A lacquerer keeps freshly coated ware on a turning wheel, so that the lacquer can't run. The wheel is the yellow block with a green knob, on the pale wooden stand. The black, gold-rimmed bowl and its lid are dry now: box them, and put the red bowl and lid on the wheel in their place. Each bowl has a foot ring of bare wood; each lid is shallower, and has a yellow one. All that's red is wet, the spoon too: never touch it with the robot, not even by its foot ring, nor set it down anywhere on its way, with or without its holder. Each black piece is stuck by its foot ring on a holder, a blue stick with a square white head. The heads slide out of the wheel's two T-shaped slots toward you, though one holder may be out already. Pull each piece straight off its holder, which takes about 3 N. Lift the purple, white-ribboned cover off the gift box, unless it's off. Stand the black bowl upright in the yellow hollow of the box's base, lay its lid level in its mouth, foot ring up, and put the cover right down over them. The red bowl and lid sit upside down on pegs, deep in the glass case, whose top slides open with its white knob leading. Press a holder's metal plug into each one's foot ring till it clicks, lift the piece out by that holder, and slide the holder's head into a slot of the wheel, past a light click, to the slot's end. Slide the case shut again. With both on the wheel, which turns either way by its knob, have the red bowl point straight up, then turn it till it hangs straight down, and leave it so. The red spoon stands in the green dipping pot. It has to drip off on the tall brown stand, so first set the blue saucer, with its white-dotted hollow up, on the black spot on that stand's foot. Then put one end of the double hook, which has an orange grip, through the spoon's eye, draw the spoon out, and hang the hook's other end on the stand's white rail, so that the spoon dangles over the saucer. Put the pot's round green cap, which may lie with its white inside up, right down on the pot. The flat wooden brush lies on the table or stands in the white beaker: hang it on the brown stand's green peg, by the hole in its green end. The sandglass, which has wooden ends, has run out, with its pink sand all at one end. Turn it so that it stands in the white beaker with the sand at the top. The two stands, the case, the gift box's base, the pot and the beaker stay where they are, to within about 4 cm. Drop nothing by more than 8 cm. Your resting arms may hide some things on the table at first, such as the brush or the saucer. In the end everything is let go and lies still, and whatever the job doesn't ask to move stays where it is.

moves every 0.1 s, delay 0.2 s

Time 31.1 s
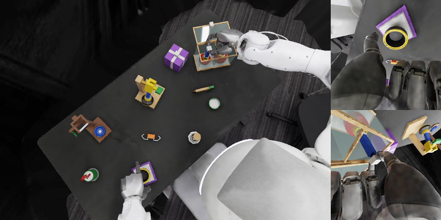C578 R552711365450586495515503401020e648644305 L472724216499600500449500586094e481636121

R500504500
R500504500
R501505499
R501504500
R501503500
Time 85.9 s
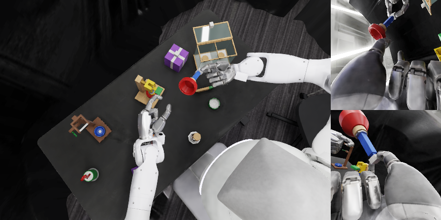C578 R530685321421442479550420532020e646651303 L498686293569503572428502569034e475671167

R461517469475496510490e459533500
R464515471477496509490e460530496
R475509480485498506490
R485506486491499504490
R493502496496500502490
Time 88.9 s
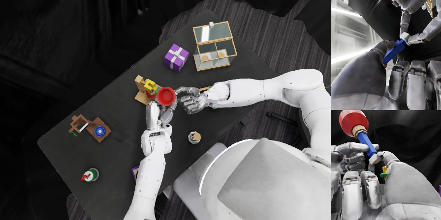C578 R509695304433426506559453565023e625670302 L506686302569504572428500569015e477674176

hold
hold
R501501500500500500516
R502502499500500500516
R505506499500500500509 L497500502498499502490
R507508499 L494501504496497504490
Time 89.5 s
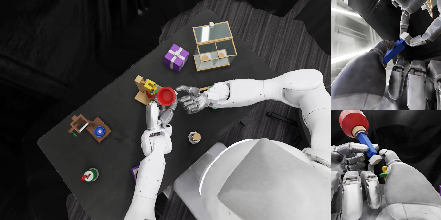C578 R509695304434426507559453565036e626670301 L506687302569504572428500569015e477673176

R512514498 L488502508491494507490
R516519498 L484504511487491510490
R513516498 L479504514484489513490
R509510498 L476505516481488514490
R505505499e497496503 L477508516486491511490
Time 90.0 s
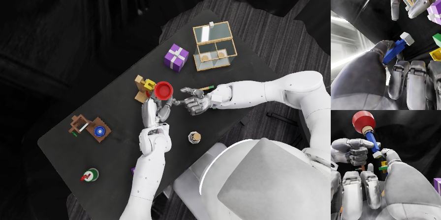C578 R515701304434425507559453565041e627671300 L500688306559525577420502560015e474668178

R501502499e496495505 L481513514490494508490
L488514509494497504490
L493510506
L498506503
L501502501
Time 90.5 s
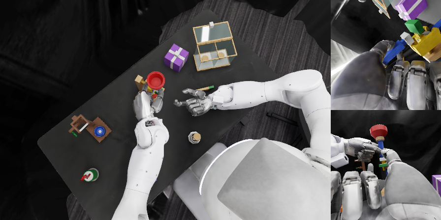C578 R517703303433426506559453565041e627671301 L490694313543548576413500549015e471661184

hold
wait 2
L497501502502500499490
L494502503503500499490
L496502502
L497500502
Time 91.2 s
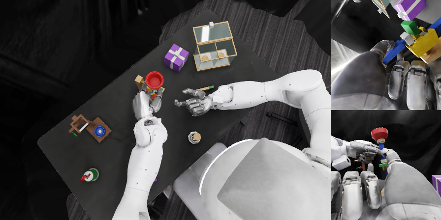C578 R517703303434426507559453565041e627671301 L489695314544547577413500550015e472663185

L496499503
L496500503
L495500503
L495500503
L496500502
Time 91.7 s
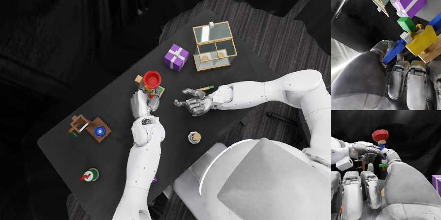C578 R517703303434426507559453565041e627671301 L487696315544546577413500550015e473663186

L497500502
L496500502
L496500502
L497500502
L497500502
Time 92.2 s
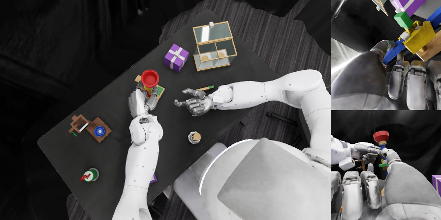C578 R517703303434426507559453565041e627671301 L485696316544546577413500550015e473663187

L497500502
hold
L498500501
L497501501
L497501501
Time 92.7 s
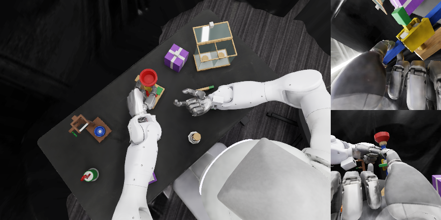C578 R517703303434426507559453565041e627671301 L483696317544546577413500549015e473663188

L497500502
L497500502
L498501501
hold
hold
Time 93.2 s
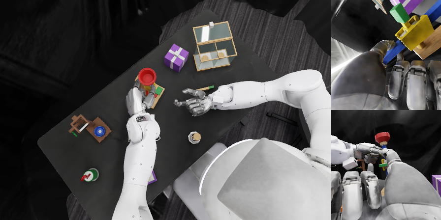C578 R517703303434426507559453565041e627671301 L482696318544546577413500550015e473663188

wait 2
L499500500500499499514
L499500500500499499509
L499500500500500500506
L499501500
hold
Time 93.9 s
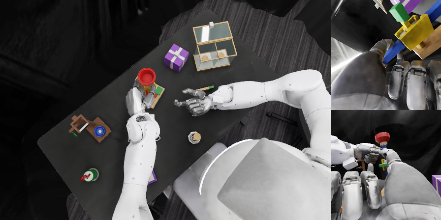C578 R517703303434426507559453565041e627671301 L482696318544545577413500549021e474663188

hold
hold
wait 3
R500500500497500500500 L500499499500500500515
R499501501494500499500 L499498497500500500515
R496503500488501497500 L495496493500499500508
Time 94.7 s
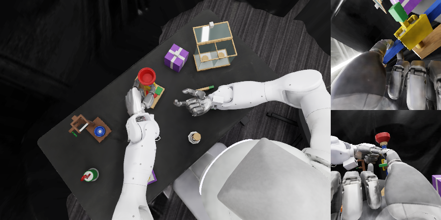C578 R517703303434426507559453566041e627671301 L482696318544545577413500550024e473663188

R494503500483502496500 L493494489
R488507500479502495506 L489490482
R483510500475502494506 L486487477500500501500
R479512499474502494506 L493502471494506510500
R477513500475502494500 L502517467489512518500
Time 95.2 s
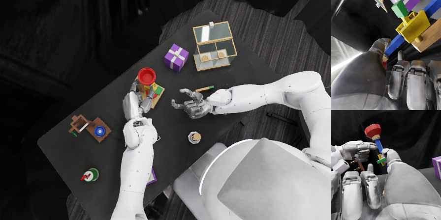C578 R513705304429436531559471575044e626672300 L479693312544545577413500549034e471661182

R480511500477501495500 L504523466487513521500
R483509501480501496500 L505523466487513522500
R489505501487501497500 L506523465487513522500
R493503500492501498500 L506523465486514522500
R497502499496500499500 L506523466486514522500
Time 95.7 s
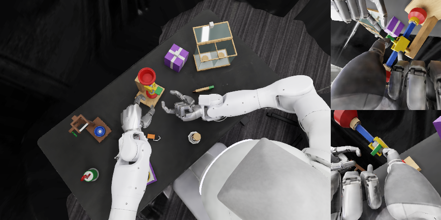C578 R502711305426461555561498580048e622676298 L481702294538574555429485569034e466652171

L506523466487513522500
L507524466487513522500
L507524467487514522500
L506521470488513520500
L505519472489511518500
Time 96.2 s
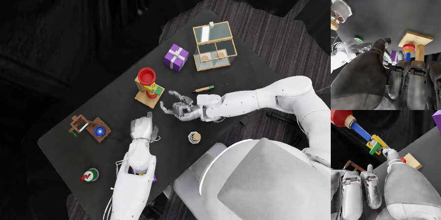C578 R501711305426465558561501579048e621677297 L486716276513596526458482589034e465645166

L504513481493508513500
Re502505496 L502507489496505508500e499493503
Re502505496 L501503495498502503500e499494502
hold
hold
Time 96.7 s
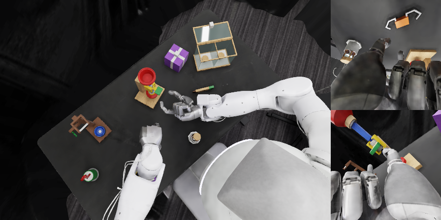C578 R501711305426465557561501579048e622677297 L488724265492599511476488596034e464642167

hold
hold
hold
hold
hold
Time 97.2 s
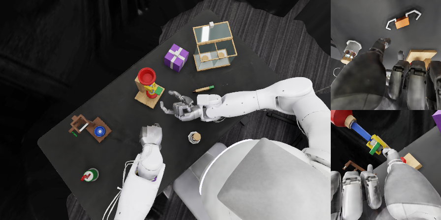C578 R501711305426465557561501579048e622677297 L488724265492599510477488596034e464641167

R496498503
R491495507
R486492511
R482491513
R485492511
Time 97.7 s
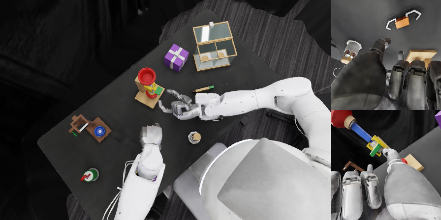C578 R499710307426466557561501580048e620677297 L488724265492599510477488596034e464641167

R490494508
R494497505500500501485
R497498503500500501485e499505496
R499499501500500500475e501505496
R499500499500500500482
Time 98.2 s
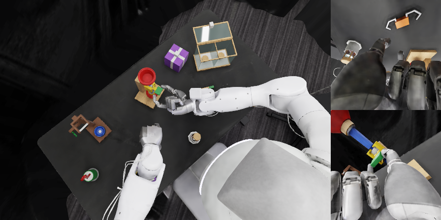C578 R493707311426465557561501579038e616677297 L488724265492599510477488596034e464641167

R500500500500500500485
R500500500500500500485
R500500500500500500485
R500500500503500498490
R500500500506500496490
R500500500512500493490
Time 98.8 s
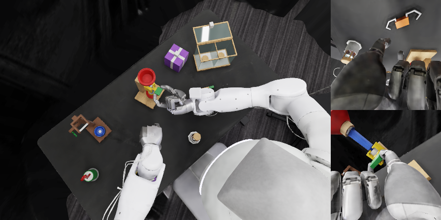C578 R493707311426465557561500579033e616678297 L488724265492599510477488596034e464641167

R500500499517500489490
R500500500521500487490
R500501500524500486490
R500501500524500485490
R500500500524500485490
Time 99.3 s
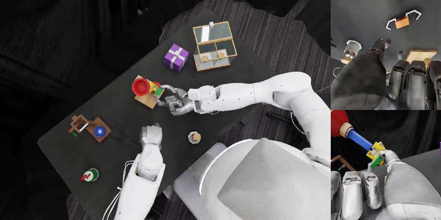C578 R492707311419463546558466574033e617673301 L488724265492599510477488596034e464641167

R500501500525500485490
R500501500524500485490
R500500500524501485490
R500501500524501485490
R500501501524500485490
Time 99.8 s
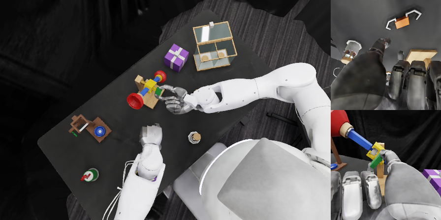C578 R492707311410470530542422547033e616665305 L488724265492599510477488596034e464641167

R501501501524500485490
R501501501522500486490
R500501500520500487490
R500501500514500491490e496504498
R500500501508500495490e500507497
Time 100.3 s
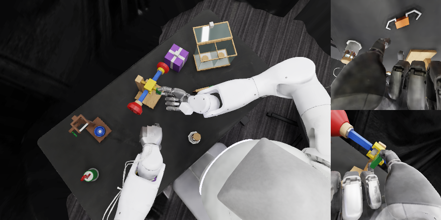C578 R492707310403484520517402508033e612661308 L488724265492599510477488596034e464641167

R500501501503501498522
R500501500501501499522
R501500501500500500514
R500500501
hold
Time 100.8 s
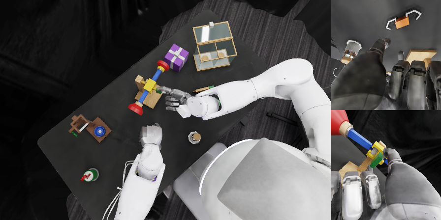C578 R492708311402489519510401497049e611662307 L488724265492599510477488596034e464641167

hold
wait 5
R502500499
R503500499
R507500505
R510501510
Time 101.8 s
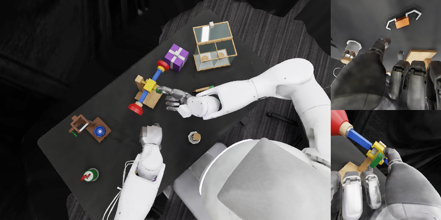C578 R493708311402489518511401497050e612662307 L488724265492599510477488596034e464641167

R508502505491500506500e516508496
R506502498482500511500e518513493
R506505493477500513496
R504504492475500515500
R504504492475500516495
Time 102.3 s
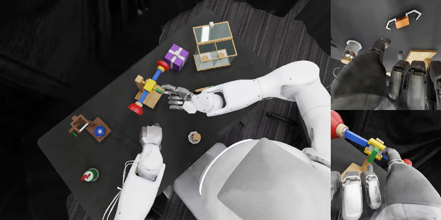C578 R496708311404481521522404515050e618665306 L488724265492599510477488596034e464641167

R505504492475501516500
R506505493475501515500
R506505493475500515500
R504503496475500516495
R502502498475501516495
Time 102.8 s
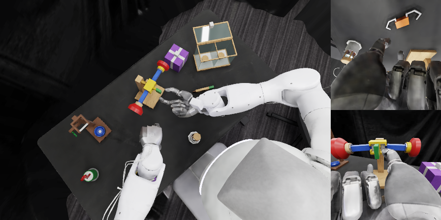C578 R499710307412467534547432556044e623671302 L488724265492599510477488596034e464641167

R498500501475501515495
R495499504475500515500
R492498507476500516500
R491497507476500515500
R487495506486500508500
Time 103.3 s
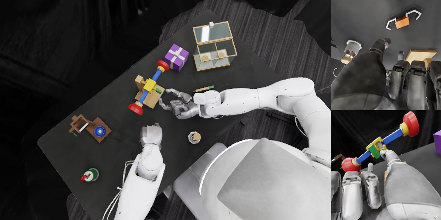C578 R498711308423463552561481577035e622678296 L488724265492599510477488596034e464641167

R484495505496500502500
R490496504499500500479
R495498502500500500479
R498500501500500500480
R499500499500500500489
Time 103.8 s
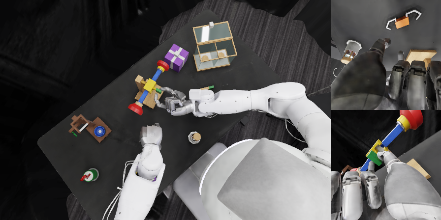C578 R493709311427465558562501578017e616681294 L488724265492599510477488596034e464641167

R500500499500500500492
R500500500500499500492
R500499500500499500492
R500500499503500498492
R500500500507500496492
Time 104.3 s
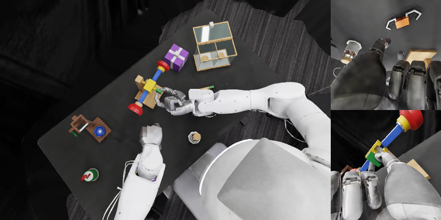C578 R492709311427465558562501578011e616681294 L488724265492599510477488596034e464641167

R500500500514500491492
R500500500520500487492
R500500501524500486492
R500500501526499484492
R501500501526500483492
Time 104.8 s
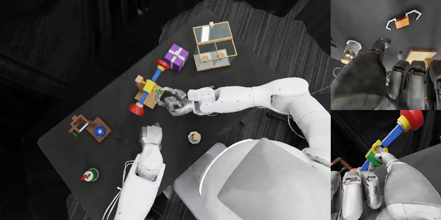C578 R492709311421463549560472575010e617677297 L488724265492599510477488596034e464641167

R501500501526500484493
R501500501526500484493
R501500501527500484493
R500500501527500484493
R500500501526500483493
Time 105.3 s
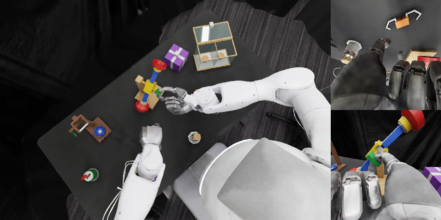C578 R492708311411468532544424548010e617669303 L488724265492599510477488596034e464641167

R500500501524500484493
R501501501523500486493
R501501501516500490493e497501499
R500501501509500494493e500505497
R500501501504500497524
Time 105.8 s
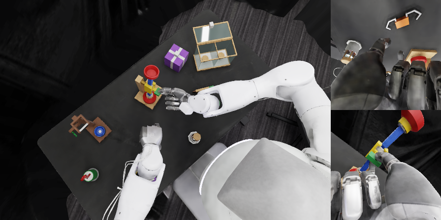C578 R492708311404482520520402508010e613664306 L488724265492599510477488596034e464641167

R501501501501500499524
R501501501500500499517
hold
hold
hold
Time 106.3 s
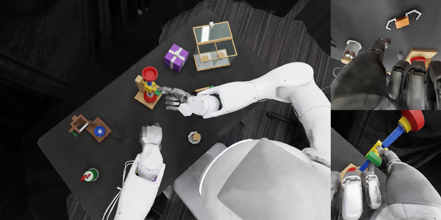C578 R492708311403485519516401502030e614665305 L488724265492599510477488596034e464641167

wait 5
R501501500
R503501499
R508501498
R512502498
R519503497
R526503495e526503496
R519502499497492497500e524493501
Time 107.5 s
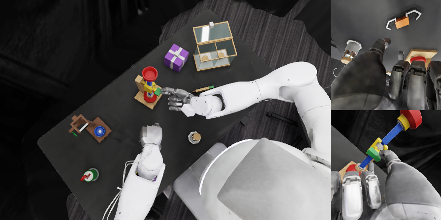C578 R497709310403485519515401503030e617664306 L488724265492599510477488596034e464641167

R510500504494485493500
R505497506496489494500
R503498504498494496500
R501500501499497499500
hold
